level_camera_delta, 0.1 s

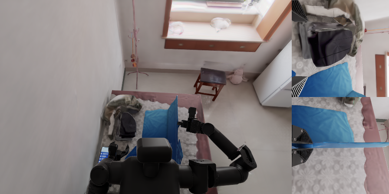R 293 1189 540, -17 88 45, 97 24 -10, 9. L -177 1261 401, 18 56 81, 98 -1 -22, 103. Camera 1466, 1 83 56, 100 -1 0

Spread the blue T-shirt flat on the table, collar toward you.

R532506499500501500491
